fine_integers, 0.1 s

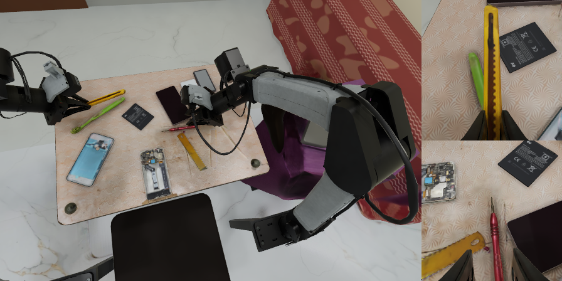R 361 -99 83, 6 73 -68, 100 -9 0, 30. L 456 182 88, 21 -69 -69, -96 -26 -3, 13. Camera 91 -22 614, 33 -21 -92, -25 -96 12
36101,-9911,8257,-18243,-16707,-7901,3025,45608,18240,8832,20082,-15513,8792,1264

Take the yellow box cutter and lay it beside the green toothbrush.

36190,-10164,4857,-17409,-17215,-7492,2914,49611,22302,6605,22647,-12841,9986,0
